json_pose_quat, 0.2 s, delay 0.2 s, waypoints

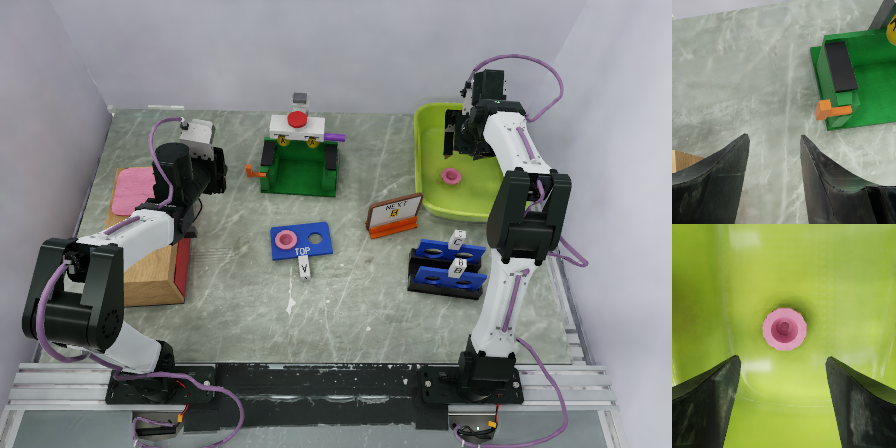R 519 -335 112, 52 -4 -85, -6 -100 1, 66. L 438 234 149, 92 -18 -35, -19 -98 0, 41. Camera -178 0 946, 51 -3 -86, -1 -100 4
{"right": {"position": [0.519, -0.335, 0.112], "rotation": [0.013, 0.962, -0.028, 0.272], "gripper": 0.066}, "left": {"position": [0.438, 0.234, 0.149], "rotation": [0.052, 0.818, -0.079, 0.567], "gripper": 0.041}}

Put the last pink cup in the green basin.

{"right": {"position": [0.469, -0.275, 0.172], "rotation": [0.010, 0.961, -0.029, 0.273]}, "left": {"rotation": [0.053, 0.818, -0.082, 0.567], "gripper": 0.040}}
